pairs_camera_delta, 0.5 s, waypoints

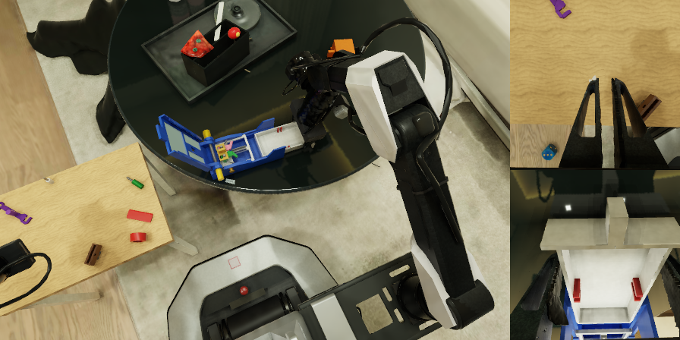R 113 -95 798, -17 39 91, 32 89 -32, 67. L -448 144 576, -24 -21 95, 90 -42 14, 11. Camera 742, 0 -34 -94

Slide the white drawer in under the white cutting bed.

R: position x=-26 y=+10 z=-3 rotation rx=-0.2 ry=-0.3 rz=-0.2 grip=-13 | L: position x=+0 y=+0 z=+0 grip=-1
